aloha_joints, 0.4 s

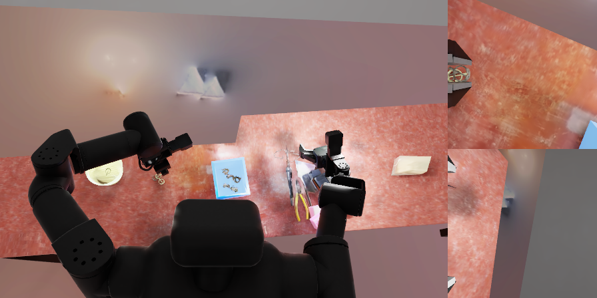R joints 7 -10 -15 -114 8 44 36, 470 -329 139, 80 21 -57, 27 -96 2, 107. L joints -69 45 -97 -99 68 70 1, 367 216 50, 0 0 -100, -86 -52 0, 21. Camera 1 -10 1259, 35 0 -94, 4 -100 1
[-1.207, 0.784, -1.684, -1.731, 1.194, 1.227, 0.025, 0.20, 0.124, -0.167, -0.268, -1.993, 0.140, 0.775, 0.626, 1.00]

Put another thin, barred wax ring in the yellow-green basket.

[-1.083, 0.993, -1.507, -1.856, 1.537, 1.172, 0.404, 0.10, 0.124, -0.167, -0.268, -1.993, 0.140, 0.775, 0.626, 1.00]
